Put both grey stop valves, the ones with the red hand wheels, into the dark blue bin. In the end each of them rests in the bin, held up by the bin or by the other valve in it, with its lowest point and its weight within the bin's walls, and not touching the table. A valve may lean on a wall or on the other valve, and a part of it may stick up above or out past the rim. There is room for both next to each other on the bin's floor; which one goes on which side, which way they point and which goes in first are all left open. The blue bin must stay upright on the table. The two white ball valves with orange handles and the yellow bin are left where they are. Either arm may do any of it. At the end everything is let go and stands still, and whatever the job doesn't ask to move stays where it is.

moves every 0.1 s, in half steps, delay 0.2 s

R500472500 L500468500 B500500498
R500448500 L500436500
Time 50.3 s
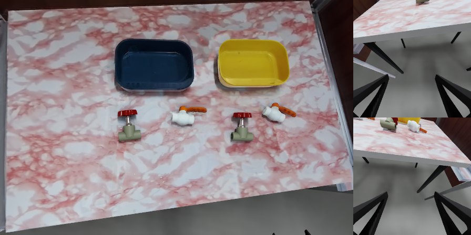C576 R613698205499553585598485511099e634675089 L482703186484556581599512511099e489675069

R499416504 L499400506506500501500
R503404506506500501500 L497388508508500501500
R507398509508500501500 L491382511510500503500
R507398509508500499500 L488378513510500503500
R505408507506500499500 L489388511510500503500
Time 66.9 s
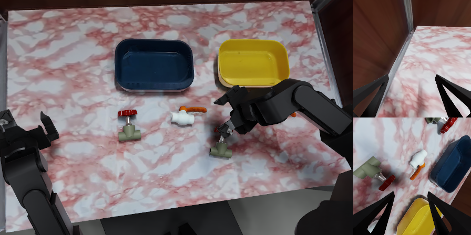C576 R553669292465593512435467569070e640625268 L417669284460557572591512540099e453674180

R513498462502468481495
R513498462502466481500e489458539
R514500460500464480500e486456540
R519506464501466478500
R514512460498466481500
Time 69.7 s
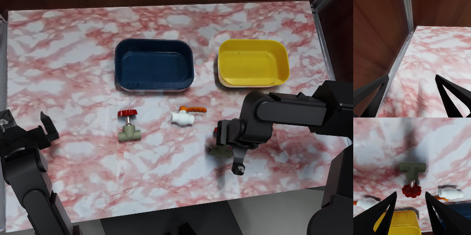C576 R560683275500600502401500510060e626617287 L417669284460557572591512540099e453674180

R498550504e498514495
R504546495
R501538489
R499518497499500502460e498494504
R500502500499502502460e500486509
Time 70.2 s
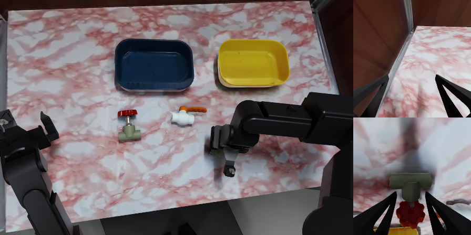C576 R559694274501600500401501511060e624625285 L417669284460557572591512540099e453674180

R507498503501500498460
R508496506503502499466
R508496506503502499466
R507496503500502500466
R507470503
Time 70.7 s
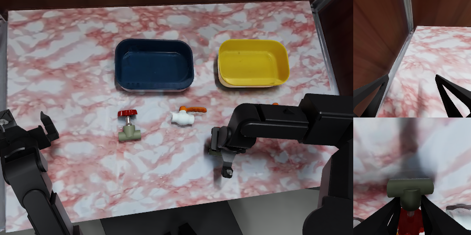C576 R558695273500600500401500511036e624625285 L417669284460557572591512540099e453674180

R505446504
R497420512
R496404509e498402543
R503410508506496501490e496396542
R508418502503494499490
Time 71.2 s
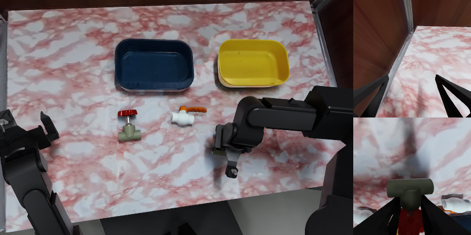C576 R558682274499600498401500515036e624617288 L417669284460557572591512540099e453674180

R503458493
R501488494
R503498495
R503498495
R503498495
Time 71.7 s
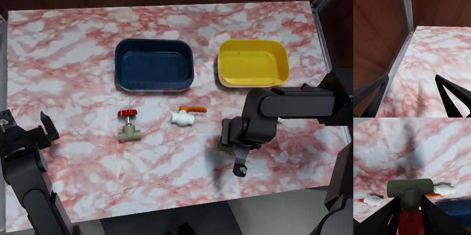C576 R559671275500600499401500513036e624604293 L417669284460557572591512540099e453674180

R503498495
R502498496
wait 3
R482500525
R465500548501498498490
R459500551
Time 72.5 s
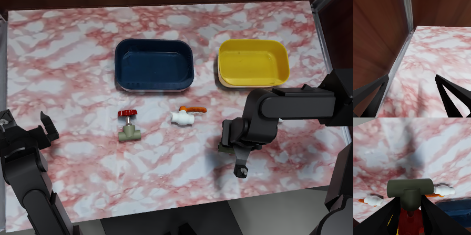C576 R559671274500600498401501511036e623604294 L417669284460557572591512540099e453674180

R451498555503498503490
R453500560e457492527
R441500572501500503490e448494531
R443494571
R438498568501500503490
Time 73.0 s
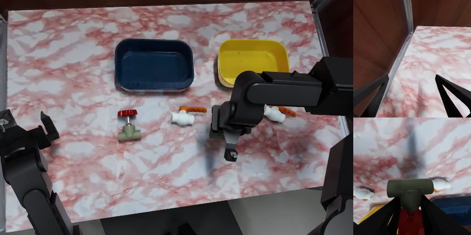C576 R551671287501600500400501507036e616603298 L417669285460557572591512540099e453674180

R439496567501498503490
R442490568e442466531
R445496563500496500490
R448498562
R447496559500496500490
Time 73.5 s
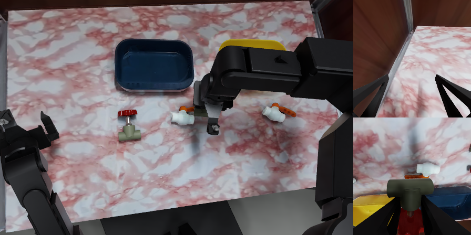C576 R540671302501600500400501505036e604599304 L417669285460557572591512540099e453674180

R447496568e423426524
R451496568501498498490e420428521
R454496571
R452500575505500498490
R450502572503498497490
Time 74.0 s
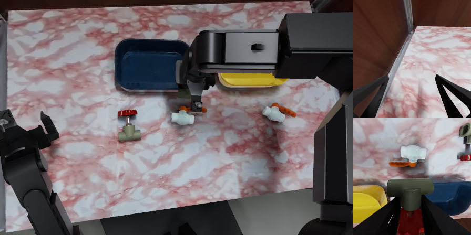C576 R528671315499600498400499501036e589586309 L417669285460557572591512540099e453674180

R451514568503498497490
R454528567504498500490
R463536558
R478546543
R485552524
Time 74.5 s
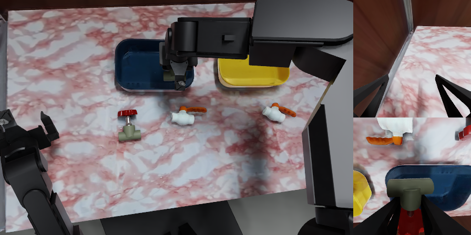C576 R518676329499600498400499496036e574583311 L417669285460557572591512540099e453674180

R491550511
R489536510
R487520509
R488516508
R487516505
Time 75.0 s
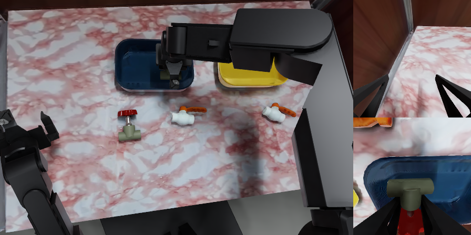C576 R517687333500600498400500498036e568590311 L417669285460557572591512540099e453674180

R488518503
R488518501
R488514503
R489514506
R487514505
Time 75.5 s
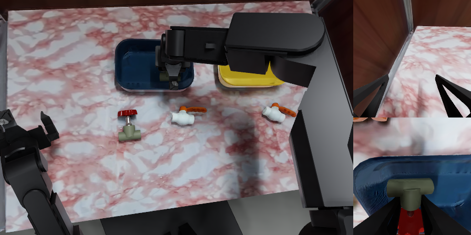C576 R517691334500600498400500498036e566593310 L417669285460557572591512540099e453674180

R488510503
R488502503
R488498503
R488498503
R488498503
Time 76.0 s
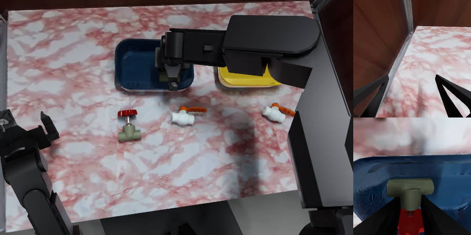C576 R516693334500600498400500498036e565594310 L417669285460557572591512540099e453674180

R488498503
R489498504
R495498502
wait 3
R499500502500500500522
R500500500500498500522
R500498500502498501519
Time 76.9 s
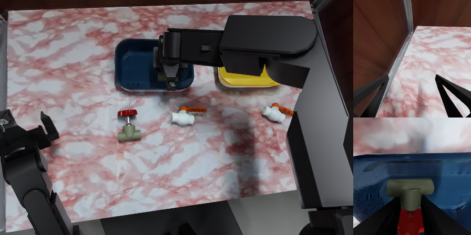C576 R515693334500600499400500498037e564595310 L417669285460557572591512540099e453674180

R501500498
R500500496
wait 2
R501466498
R501432498
R492400494
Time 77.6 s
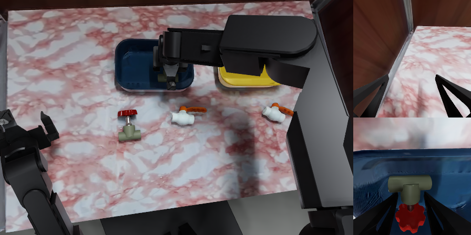C576 R515692334500600500400500497055e565593310 L417669285460557572591512540099e453674180

R492392488499498502500
R478424461
R464454444498494504500
R463474437497492503500
R458486433497492503500
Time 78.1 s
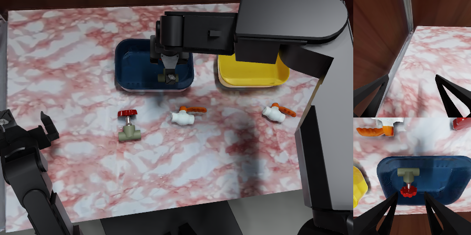C576 R512672330501600501400501496055e566582310 L417669285460557572591512540099e453674180

R447492428497492503500
R447500423495492502500
R452502423495492502500
R453498426497494503500
R454498428497494503500e465512495
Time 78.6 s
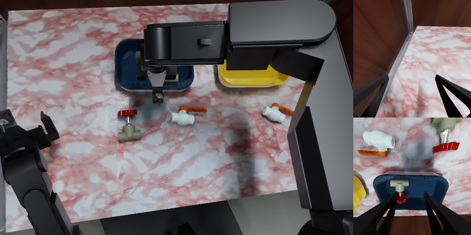C576 R503670317501600502400501494055e563584310 L417669285460557572591512540099e453674180

R449498424494492504500e457506493
R456494438500492500500
R457494434497494501500
R456506434497494503505e456514491
R459512435495496502505e450498488
